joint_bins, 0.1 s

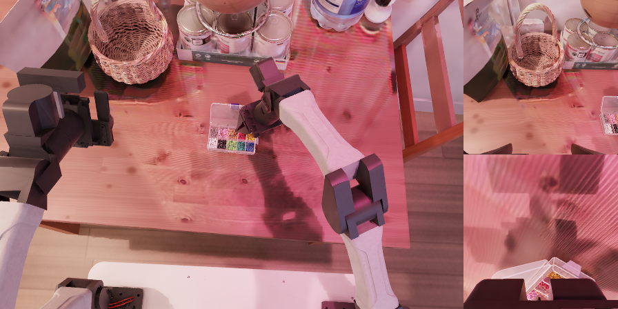R joints 28 141 122 -58 -11 90, 431 9 39, 10 26 -96, -87 -45 -21, 2. L joints -1 71 72 -39 0 0, 343 296 257, 78 -2 -62, -2 -100 0, 74. Camera 72 13 933, 31 1 -95, 6 -100 1

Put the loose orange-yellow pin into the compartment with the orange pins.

128 128 127 128 128 128 0 128 128 128 128 128 128 255
